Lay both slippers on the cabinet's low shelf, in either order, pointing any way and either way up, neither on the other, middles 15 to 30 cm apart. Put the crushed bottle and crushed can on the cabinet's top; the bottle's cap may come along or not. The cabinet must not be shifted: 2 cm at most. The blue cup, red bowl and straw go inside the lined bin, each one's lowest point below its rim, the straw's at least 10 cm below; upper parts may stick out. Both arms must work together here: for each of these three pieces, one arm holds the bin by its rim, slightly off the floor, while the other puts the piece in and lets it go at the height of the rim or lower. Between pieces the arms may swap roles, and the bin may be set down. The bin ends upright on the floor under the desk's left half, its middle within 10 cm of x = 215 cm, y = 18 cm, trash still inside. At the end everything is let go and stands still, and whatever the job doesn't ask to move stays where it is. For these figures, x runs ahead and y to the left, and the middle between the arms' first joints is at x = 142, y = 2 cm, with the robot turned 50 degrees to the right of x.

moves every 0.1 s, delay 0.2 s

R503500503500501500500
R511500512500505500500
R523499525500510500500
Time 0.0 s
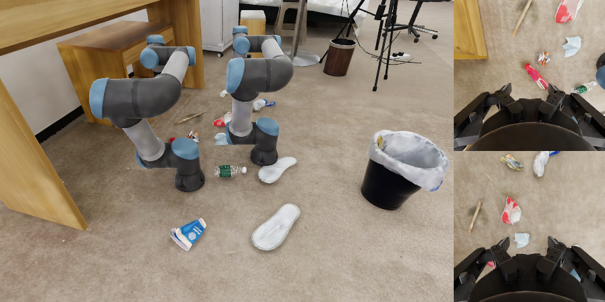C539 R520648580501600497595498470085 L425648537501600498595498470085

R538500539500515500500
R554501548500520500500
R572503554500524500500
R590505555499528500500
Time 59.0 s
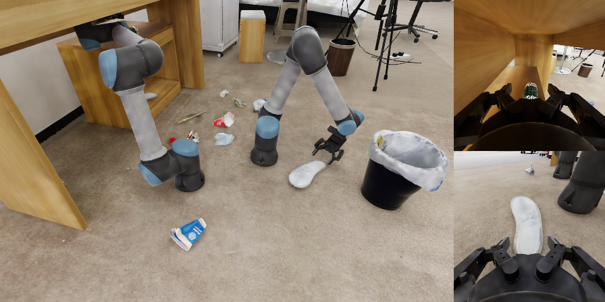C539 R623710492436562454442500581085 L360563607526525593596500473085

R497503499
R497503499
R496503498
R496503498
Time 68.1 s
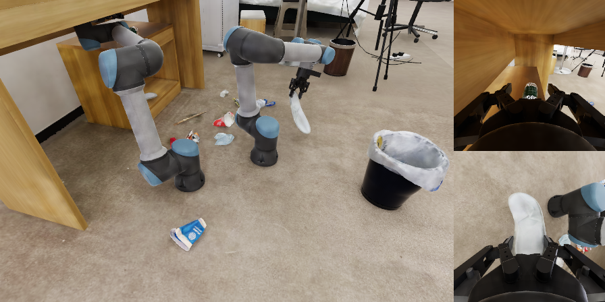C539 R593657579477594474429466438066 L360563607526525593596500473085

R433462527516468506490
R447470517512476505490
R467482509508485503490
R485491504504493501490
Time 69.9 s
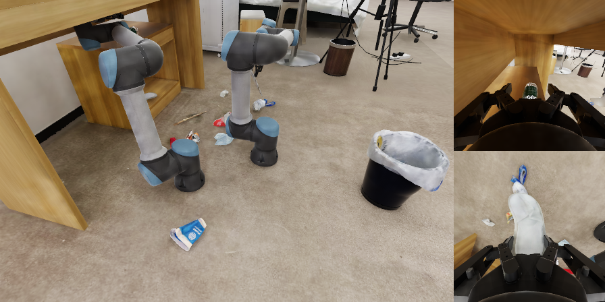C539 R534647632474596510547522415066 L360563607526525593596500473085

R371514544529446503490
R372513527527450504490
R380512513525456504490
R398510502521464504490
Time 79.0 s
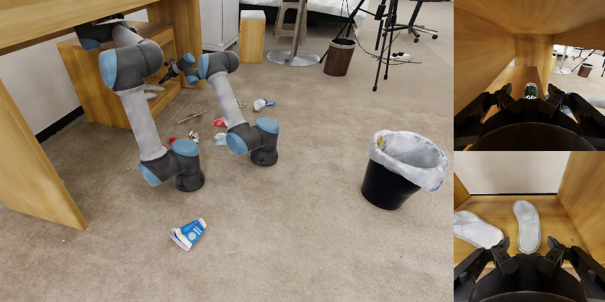C539 R387679670424562520526500597085 L360563607526525593596500473085

R526499472499497497500
R532499464498496496500
R538500456498495496500
R543501448498495495500
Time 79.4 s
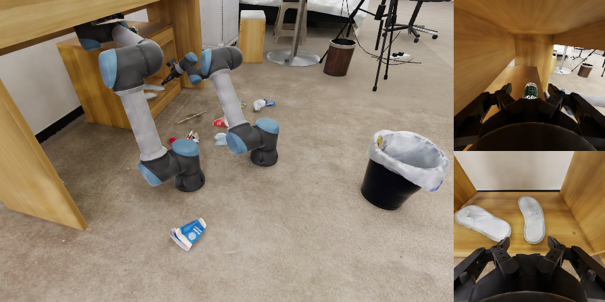C539 R396678659426565516522501597085 L360563607526525593596500473085

R546503440498494495500
R549505432497494496500
R551508425497493496500
R552511419496494496500
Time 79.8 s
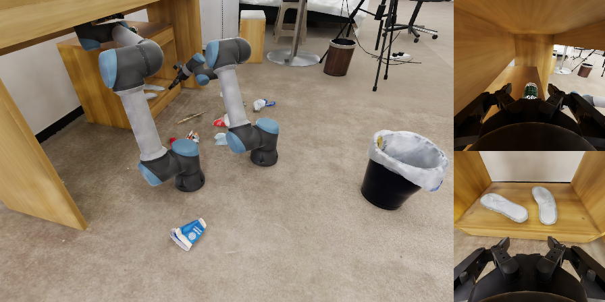C539 R411678641429569510516502599085 L360563607526525593596500473085

R552513413496493496500
R551516410496494497500
R549518408497493498500
R546521408497494498500
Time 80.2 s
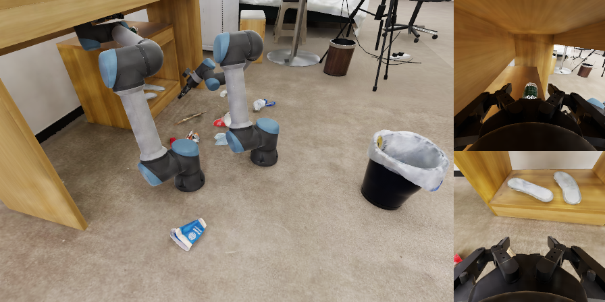C539 R433683606432573500507506600085 L360563607526525593596500473085

R543522410496494499500
R539524414496495499500
R535523420497495500500
R530523426497495499500
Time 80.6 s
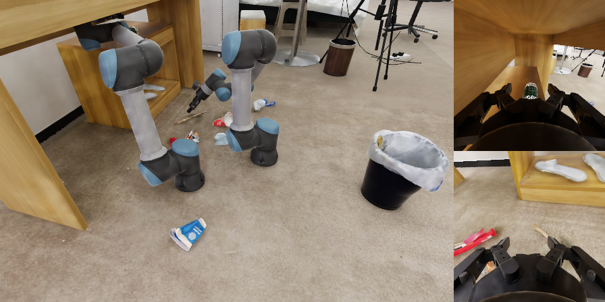C539 R447690578433574493501510599085 L360563607526525593596500473085

R525520436498496500500
R519518448498497500500
R514514461498498500500
R509509476
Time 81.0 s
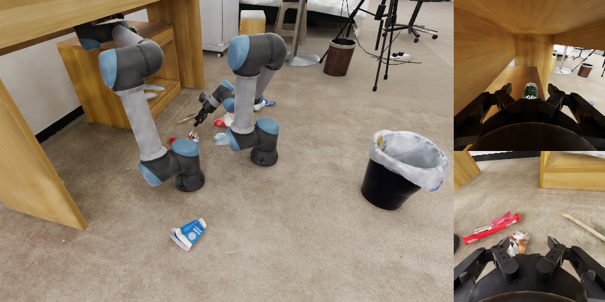C539 R457697554433574488496512599085 L360563607526525593596500473085

R504505489
R502502497
hold
hold
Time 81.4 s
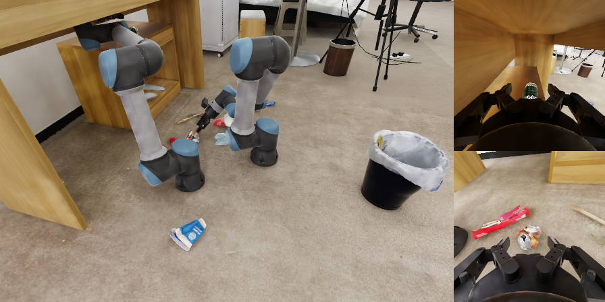C539 R459699548434574487495514599085 L360563607526525593596500473085

R500502499
R500502499
hold
hold
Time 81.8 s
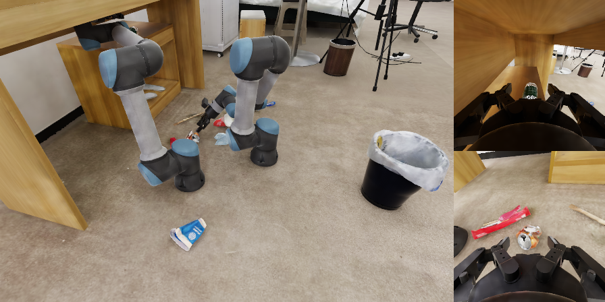C539 R459699548434574486495514599085 L360563607526525593596500473085

hold
R497506499500495500500
R493511499500491500500
R491514500500488500500
R491513499500493500500
R491513498500497500500
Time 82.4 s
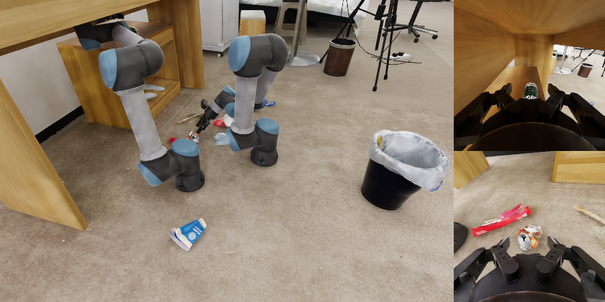C539 R457703548435574480485514598085 L360563607526525593596500473085

R490513497
R490514497
R494510497
R494510498
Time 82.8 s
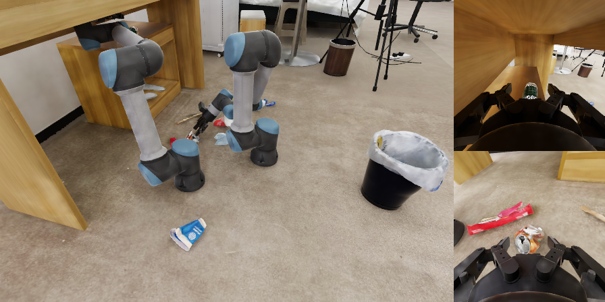C539 R454707547435574479484514598085 L360563607526525593596500473085

R493511498
R491514497
R491514497
R494509498
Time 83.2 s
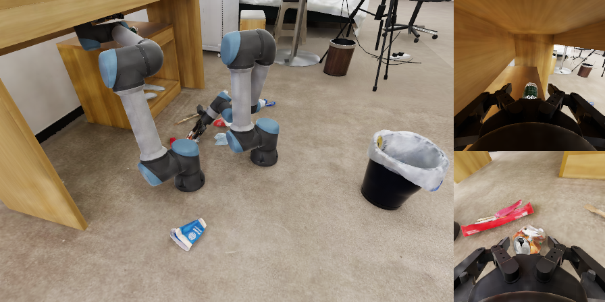C539 R451711547435573479484514598085 L360563607526525593596500473085

R496507499
R497504500
R497504500
R498502500
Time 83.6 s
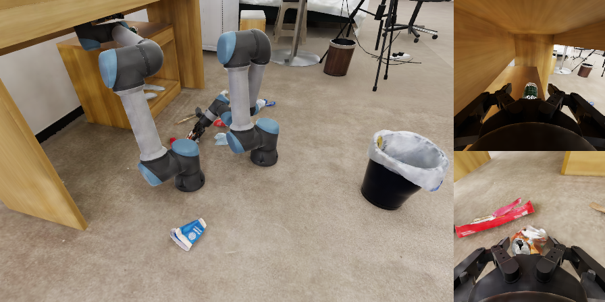C539 R450714546435573479484514598085 L360563607526525593596500473085

R499500500500500500460
R500499501500500500460
R500499501500500500460
R500499501500500500460
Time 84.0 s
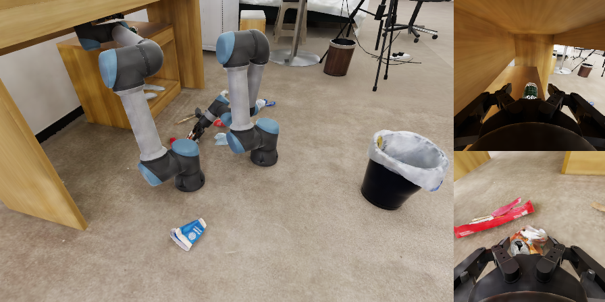C539 R449714546435573479484514598075 L360563607526525593596500473085

R499499500500500500460
R499498500500500500460
R500498501
R500498501
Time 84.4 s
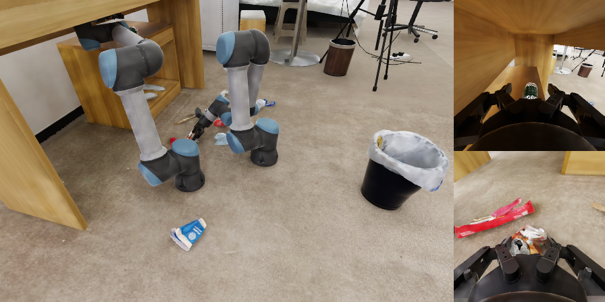C539 R449714545435573479484515598073 L360563607526525593596500473085

R500498501
R499497501
R499481501
R499466501
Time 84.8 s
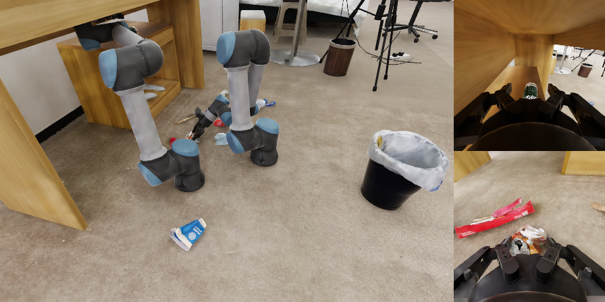C539 R450713545436573478484515598073 L360563607526525593596500473085

R499454502
R499454502
R499470502
R499485501
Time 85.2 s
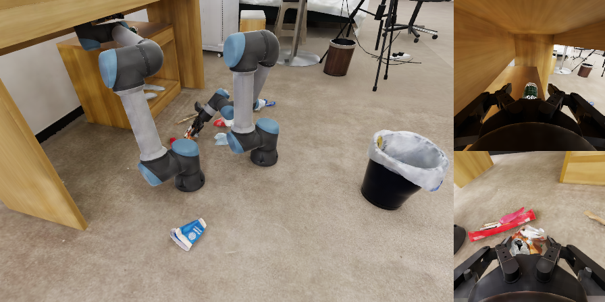C539 R450700545436573478484515598073 L360563607526525593596500473085

R499498501
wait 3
R498497506502500499490
R494491521505501498490
R488480543509504497490
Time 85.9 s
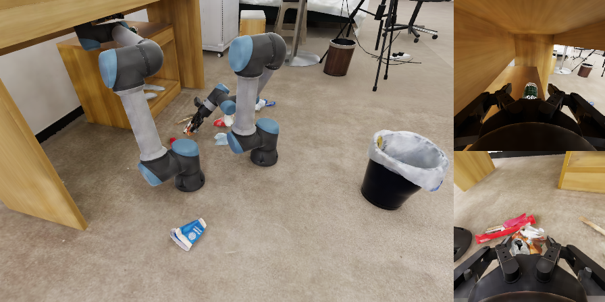C539 R449696546436574479484514598073 L360563607526525593596500473085

R481467565513507497490
R476454582516509496490
R472439594519512496490
R470423601521514498490
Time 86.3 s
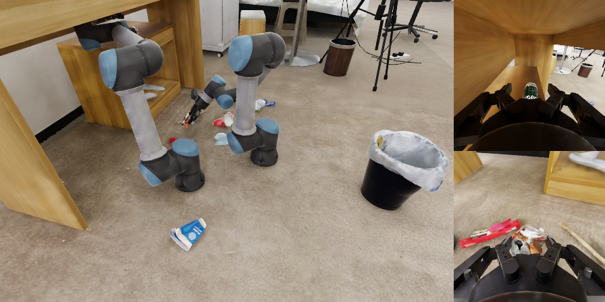C539 R443686566437578495492500600073 L360563607526525593596500473085

R469408602522517500490
R470396598522518503490
R472387590522520505490
R477383578521519508490
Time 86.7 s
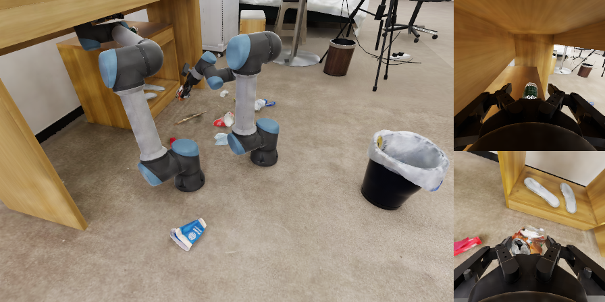C539 R432654603440575528512473596073 L360563607526525593596500473085

R481384565519519509490
R487393550517516510490
R491408537514514509490
R495429525510510508490
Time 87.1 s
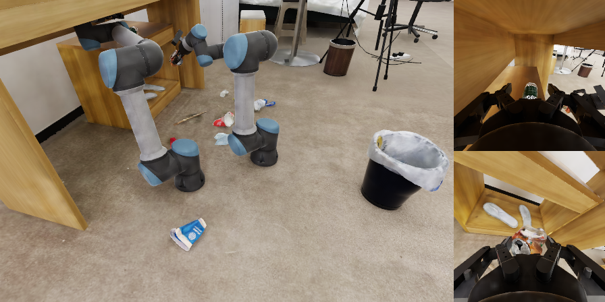C539 R425612628443558559537454581073 L360563607526525593596500473085

R497456515506507505490
R499482506502503503490
R499497502
hold
